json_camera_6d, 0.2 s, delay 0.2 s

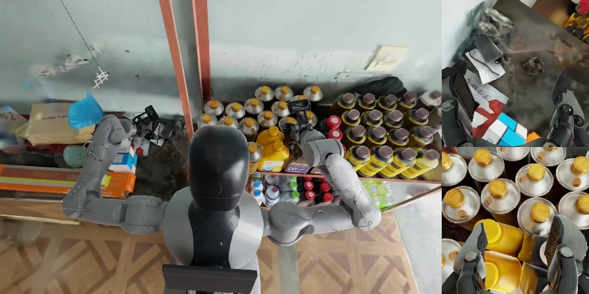R 273 -101 969, -18 -49 86, 98 -18 10, 69. L -322 -84 1219, 49 -5 87, 55 79 -26, 89. Camera 1331, 1 -47 -88
{"right": {"position": [0.273, -0.101, 0.969], "rotation": [-0.109, -0.854, -0.509, 0.978, -0.183, 0.097], "gripper": 0.069}, "left": {"position": [-0.322, -0.084, 1.219], "rotation": [0.674, -0.611, -0.414, 0.554, 0.790, -0.263], "gripper": 0.089}}

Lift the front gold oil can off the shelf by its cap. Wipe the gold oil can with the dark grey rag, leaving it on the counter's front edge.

{"right": {"position": [0.238, -0.075, 0.960], "rotation": [-0.132, -0.897, -0.422, 0.975, -0.194, 0.108], "gripper": 0.069}, "left": {"position": [-0.317, -0.058, 1.266], "rotation": [0.786, -0.470, -0.401, 0.363, 0.877, -0.315], "gripper": 0.088}}
